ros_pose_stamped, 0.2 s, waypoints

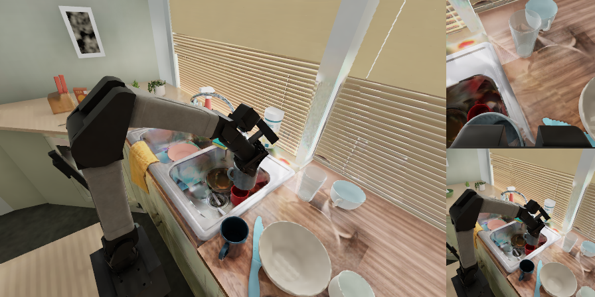R 419 -48 181, 61 -29 -74, -43 -90 0, 7. Camera 47 -316 611, 53 60 -59, 77 -64 5
pose: {position: {x: 0.4192, y: -0.0482, z: 0.1809}, orientation: {x: 0.910, y: -0.204, z: 0.354, w: 0.077}}
gripper: {position: 0.0065}

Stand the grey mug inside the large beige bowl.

pose: {position: {x: 0.4055, y: -0.0743, z: 0.2086}, orientation: {x: 0.905, y: -0.202, z: 0.369, w: 0.064}}
gripper: {position: 0.0000}
